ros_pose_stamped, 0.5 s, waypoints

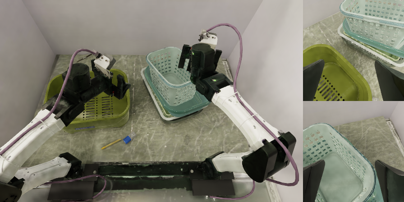R 401 -222 317, 93 -22 -29, -23 -97 1, 90. L 305 100 305, 77 -60 -24, -61 -79 2, 89. Camera -124 -3 853, 51 -4 -86, -1 -100 4
right_pose: {position: {x: 0.4012, y: -0.2220, z: 0.3174}, orientation: {x: 0.797, y: -0.088, z: 0.593, w: 0.073}}
right_gripper: {position: 0.0896}
left_pose: {position: {x: 0.3054, y: 0.0999, z: 0.3054}, orientation: {x: 0.748, y: -0.247, z: 0.580, w: 0.207}}
left_gripper: {position: 0.0893}

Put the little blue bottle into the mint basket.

right_pose: {position: {x: 0.3692, y: -0.1931, z: 0.3221}, orientation: {x: 0.806, y: -0.021, z: 0.588, w: 0.065}}
right_gripper: {position: 0.0582}
left_pose: {position: {x: 0.3135, y: 0.1072, z: 0.3281}, orientation: {x: 0.764, y: -0.260, z: 0.555, w: 0.199}}
left_gripper: {position: 0.0437}
